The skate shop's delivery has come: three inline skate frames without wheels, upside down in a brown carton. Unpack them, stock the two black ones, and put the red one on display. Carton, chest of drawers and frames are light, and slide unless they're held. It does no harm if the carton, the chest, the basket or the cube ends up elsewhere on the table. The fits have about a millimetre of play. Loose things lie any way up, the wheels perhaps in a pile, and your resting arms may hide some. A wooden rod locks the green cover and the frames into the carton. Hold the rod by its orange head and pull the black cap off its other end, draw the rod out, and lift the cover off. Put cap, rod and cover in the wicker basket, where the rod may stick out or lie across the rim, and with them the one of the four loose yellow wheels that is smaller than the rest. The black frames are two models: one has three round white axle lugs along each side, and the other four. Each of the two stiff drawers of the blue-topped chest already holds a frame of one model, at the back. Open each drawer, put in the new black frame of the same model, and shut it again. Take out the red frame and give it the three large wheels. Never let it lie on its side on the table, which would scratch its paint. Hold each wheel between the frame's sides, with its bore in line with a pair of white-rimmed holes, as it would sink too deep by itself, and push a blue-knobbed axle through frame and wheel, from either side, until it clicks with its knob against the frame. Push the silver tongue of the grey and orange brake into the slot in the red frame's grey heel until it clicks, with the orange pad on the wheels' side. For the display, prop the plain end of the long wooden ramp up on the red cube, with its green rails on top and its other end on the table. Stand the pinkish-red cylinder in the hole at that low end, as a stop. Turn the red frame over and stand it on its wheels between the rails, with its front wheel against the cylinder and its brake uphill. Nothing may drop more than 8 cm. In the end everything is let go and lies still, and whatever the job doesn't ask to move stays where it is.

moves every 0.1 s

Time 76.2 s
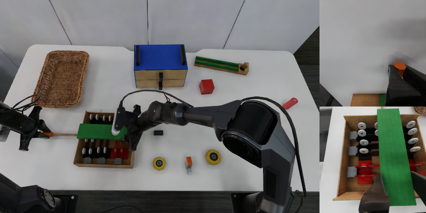C562 R469671312437578499504505600056 L392684311525597502498498600018

L459501503
L457501503
L455502503
L459502502
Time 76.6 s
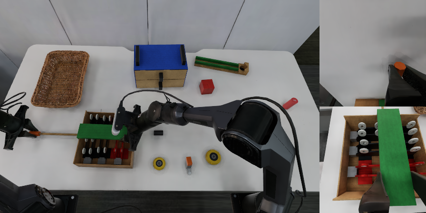C562 R469671312437578499504505600056 L379684312526597503499498600018

L460502502
L463502501500500503490
L466502501
L474503501
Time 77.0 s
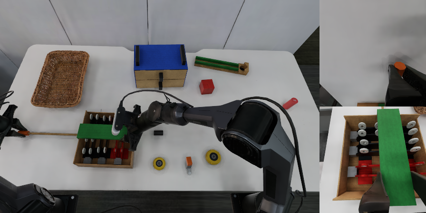C562 R469671312437578499504505600056 L369684312525597503499498600017

L478503501
L479503501
L479502501
L480502500
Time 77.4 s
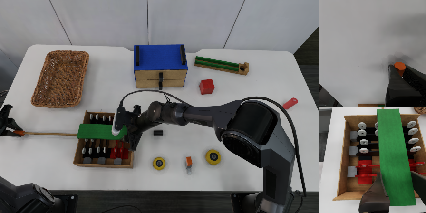C562 R469671312437578499504505600056 L365684312525597502499498600017

L482502500
L485503500
L486503500
L486503500
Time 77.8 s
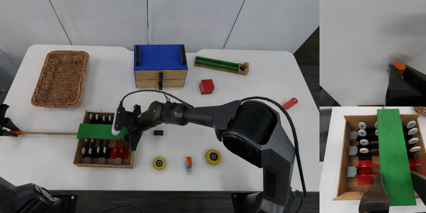C562 R469671312437578499504505600056 L362684312525597503498497600017

L485503500
L487502499
L490503499
L492503499
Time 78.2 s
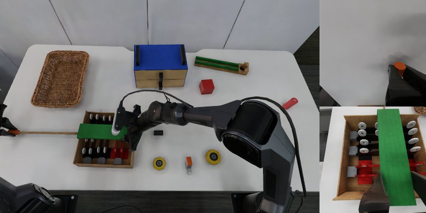C562 R469671312437578499504505600056 L360683313525597503497497600017

L493503499
L493503499
L493503499
L494502499
L495501500
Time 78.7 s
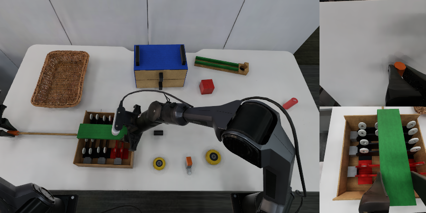C562 R469671312437578499504505600056 L359684312525597502498498600017

L497501501
L498501501
hold
hold
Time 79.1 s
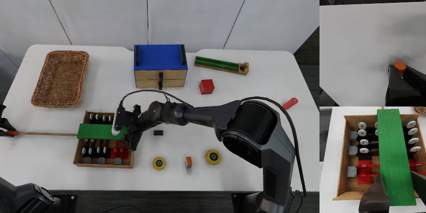C562 R469671312437578499504505600056 L359684312524597503498498600017

hold
hold
hold
R500499500500500500521
R500499500500500500521
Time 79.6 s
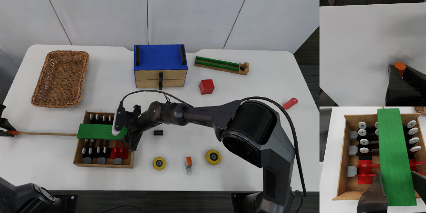C562 R470672311438578498503505600066 L358684312523597503498497600017

R500499500500500500517
R497492503
R496488505
R496489505
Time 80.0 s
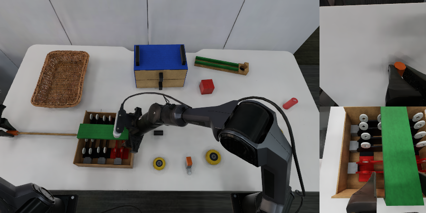C562 R471674311439579497502506600076 L358684312523597503498497600017

R496489504
R500486503 L501494500
R504484501 L501488500
R510482500 L501482500
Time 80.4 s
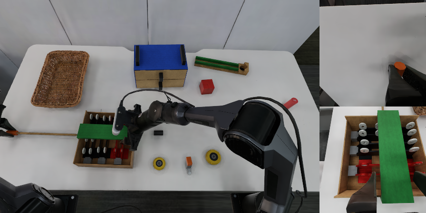C562 R470669312437577499503504600076 L359683312524597503499498600017

R515483497 L501476500
R525489496498504498500 L501470501502499502490
R532494495497509498500 L501467502504499504490
R550494494497519498500 L502459503506498506490
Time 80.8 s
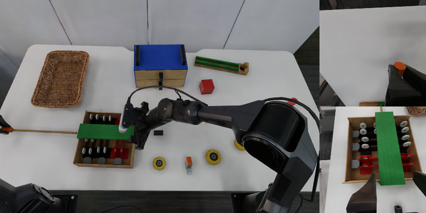C562 R478664311438578501508505600076 L358675313520598505499495600017

R565492496497526498500 L503454502508498507490
R574489498497532498500 L503450503509497508490
R576488500497534498500 L503449504510497509490
R575489500498533498500 L503450504510496509490
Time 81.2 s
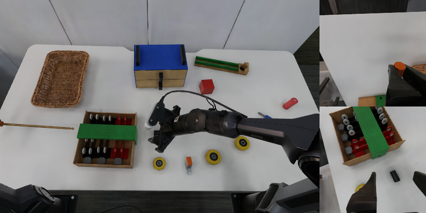C562 R502659310443580520542507591076 L359659313511598514499486599017

R574490499498531498500 L504450504510496509490
R574489498499531498500 L508461509509493505490
R574489498498531498500 L513472514509489502490
R576489497498532498500 L521491521507484496490
